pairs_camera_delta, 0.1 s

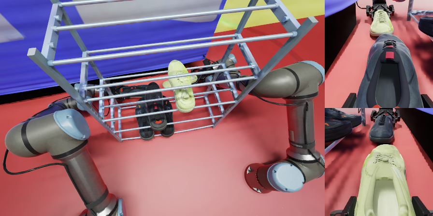R 189 -195 1091, -88 40 26, -27 -87 42, 76. L -230 -106 1052, 90 2 43, 19 89 -43, 85. Camera 928, 0 -43 -90

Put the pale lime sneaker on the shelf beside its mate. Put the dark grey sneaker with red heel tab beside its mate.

R: rotation rx=-0.1 ry=+0.0 rz=+0.0 grip=-40 | L: position x=-1 y=+0 z=-5 rotation rx=+0.4 ry=-0.2 rz=-0.3 grip=-40
